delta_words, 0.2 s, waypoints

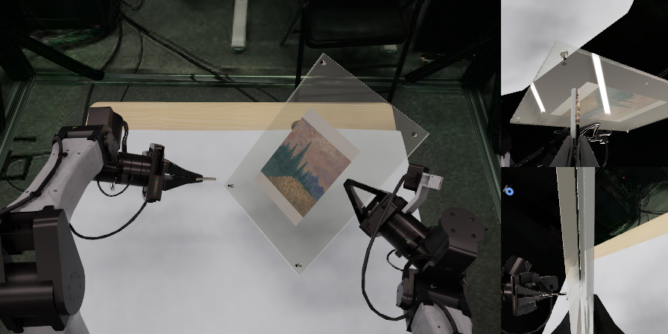R 171 633 329, -61 10 79, 55 76 34, 5. L -109 691 379, 92 38 6, 18 -56 81, 5. Camera 849, 0 86 50, 100 1 0

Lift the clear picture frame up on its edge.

R left 1 up 9 away 2 tipaway 2 ccw 1 close 5 L right 5 down 7 near 3 tipnear 2 cw 1 tipright 1 close 4
